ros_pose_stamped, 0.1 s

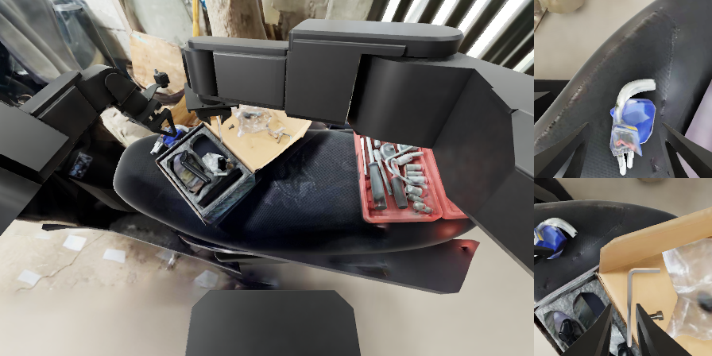R 612 144 100, 15 11 -98, 21 -97 -8, 23. L 651 299 22, 5 -34 -94, -55 -79 26, 69. Base. Camera 219 27 512, 50 0 -87, 0 -100 1
right_pose: {position: {x: 0.6120, y: 0.1444, z: 0.1003}, orientation: {x: -0.990, y: -0.102, z: -0.081, w: 0.047}}
right_gripper: {position: 0.0227}
left_pose: {position: {x: 0.6514, y: 0.2989, z: 0.0222}, orientation: {x: 0.944, y: -0.280, z: 0.075, w: 0.159}}
left_gripper: {position: 0.0685}
base: {forward: 0.0000, left: 0.0000, turn_left: 0.000}

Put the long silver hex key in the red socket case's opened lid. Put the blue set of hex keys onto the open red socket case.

right_pose: {position: {x: 0.6115, y: 0.1440, z: 0.0948}, orientation: {x: -0.991, y: -0.101, z: -0.080, w: 0.047}}
right_gripper: {position: 0.0219}
left_pose: {position: {x: 0.6518, y: 0.2952, z: 0.0160}, orientation: {x: 0.943, y: -0.281, z: 0.075, w: 0.160}}
left_gripper: {position: 0.0701}
base: {forward: -0.0001, left: 0.0000, turn_left: 0.000}
